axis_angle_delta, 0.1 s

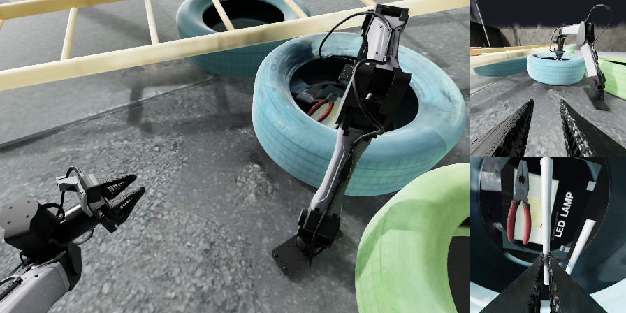R 253 -602 174, 3 -7 -100, -87 -49 1, 9. L 262 62 223, 16 -99 0, -99 -16 1, 42. Camera -91 25 709, 51 -31 -80, -52 -85 0

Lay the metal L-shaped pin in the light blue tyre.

right position: 0.0 -2.9 -4.3; rotation: 0.53 0.81 -0.25 4.9; gripper: 0.0
left position: 0.0 0.0 0.0; gripper: 4.2
